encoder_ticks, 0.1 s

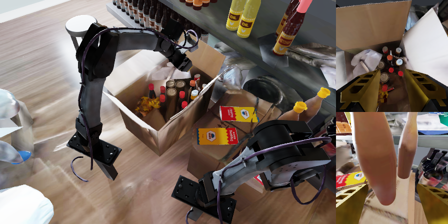R joints -55 107 24 63 -56 -16, 308 -436 422, 98 4 -19, 4 -100 -1, 93. L joints -18 115 88 -25 12 12, 485 40 458, 51 -37 -77, -57 -82 2, 45. Camera -202 -189 1094, 53 24 -82, 42 -91 0
1419,3270,2325,2768,1407,1864,93,1848,3353,3045,1764,2180,2188,45

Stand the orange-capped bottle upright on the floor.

1386,3135,2289,2594,1385,1799,93,1846,3383,2985,1893,2179,2194,44
